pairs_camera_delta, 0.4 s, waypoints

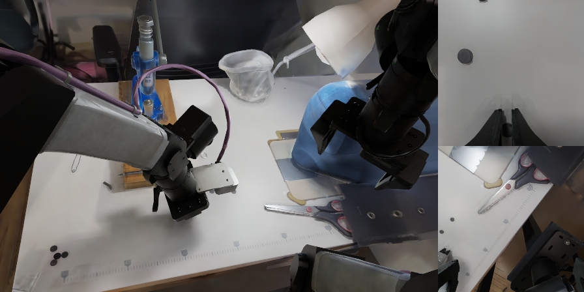R 199 28 465, -5 58 81, 77 54 -35, 89. L -49 122 623, 20 53 82, 36 74 -57, 7. Camera 563, 14 -66 -74

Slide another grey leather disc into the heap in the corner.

R: position x=+0 y=+0 z=+0 rotation rx=-0.1 ry=+0.0 rz=+0.0 grip=+1 | L: position x=-58 y=+23 z=-18 rotation rx=-2.5 ry=-3.6 rz=+2.0 grip=-1
